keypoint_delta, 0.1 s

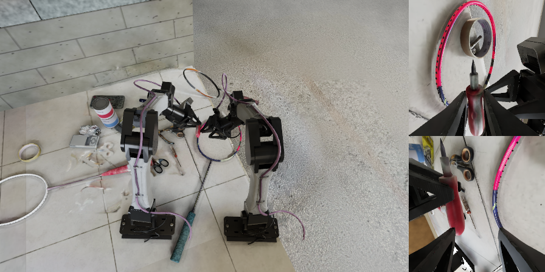R 25 878 540, -73 68 -1, 68 73 -5, 48. L -18 875 585, 76 64 -1, 64 -76 0, 18. Camera 970, 1 86 51, 100 -2 0

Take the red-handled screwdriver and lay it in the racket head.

R485500497494487503496498506 L500502500488514500511486500
